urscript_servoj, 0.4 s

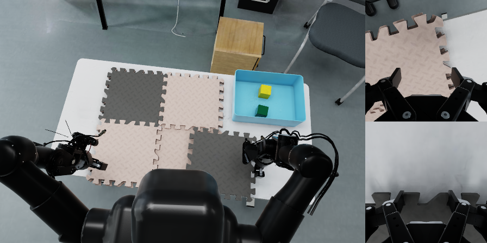R joints 99 -31 -65 85 -117 7 25, 317 -320 50, 0 0 -100, -100 0 0, 72. L joints -131 46 95 -121 51 -4 2, 238 351 122, 17 -4 -98, 25 97 0, 85. Camera 31 -15 1219, 36 2 -93, 11 -99 2
servoj([1.7359, -0.5394, -1.1278, 1.4883, -2.0359, 0.1141, 0.4413]) # right
rq_move(46) # right
servoj([-2.2877, 0.8112, 1.6526, -2.1075, 0.8969, -0.0706, 0.0330]) # left
rq_move(10) # left

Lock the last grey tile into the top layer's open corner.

servoj([1.7551, -0.2843, -0.9537, 1.4742, -1.8469, 0.3331, 0.4281]) # right
rq_move(81) # right
rq_move(8) # left
